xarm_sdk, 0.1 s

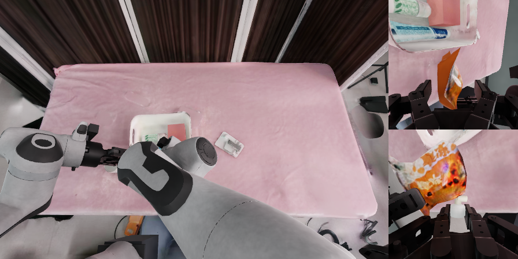R 279 157 172, -2 66 -75, -41 -69 -59, 20. L 327 184 191, 2 -75 -66, 1 -66 75, 63. Camera 146 -40 862, 40 2 -92, -1 -100 -3
right.set_servo_cartesian([278.7, 156.6, 171.7, -141.7, 16.2, -18.0])
right.set_gripper_position(204)
left.set_servo_cartesian([327.4, 184.4, 190.7, 131.2, -0.2, 1.3])
left.set_gripper_position(631)

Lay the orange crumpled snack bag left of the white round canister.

right.set_servo_cartesian([278.6, 156.6, 171.6, -141.7, 16.2, -18.0])
right.set_gripper_position(0)
left.set_servo_cartesian([328.3, 178.0, 185.3, 131.2, -0.2, 1.3])
left.set_gripper_position(233)
